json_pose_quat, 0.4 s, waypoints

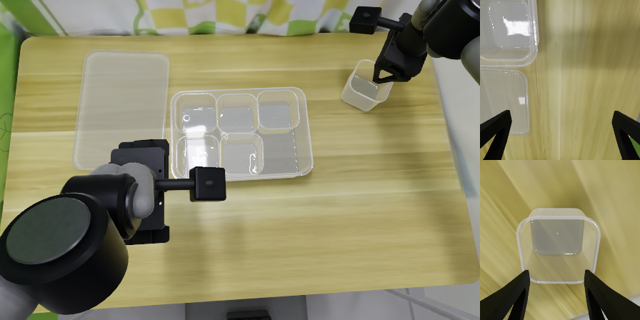R 536 -257 106, 0 1 -100, 87 -49 -1, 47. L 297 178 172, -1 0 -100, -100 -1 1, 89. Camera 254 71 623, 20 -6 -98, -5 -100 5
{"right": {"position": [0.536, -0.257, 0.106], "rotation": [0.005, -0.864, -0.504, -0.001], "gripper": 0.047}, "left": {"position": [0.297, 0.178, 0.172], "rotation": [0.004, 0.710, -0.704, -0.006], "gripper": 0.089}}

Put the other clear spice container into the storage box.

{"right": {"position": [0.536, -0.257, 0.081], "rotation": [0.001, -0.864, -0.503, -0.003]}, "left": {"position": [0.299, 0.178, 0.172]}}
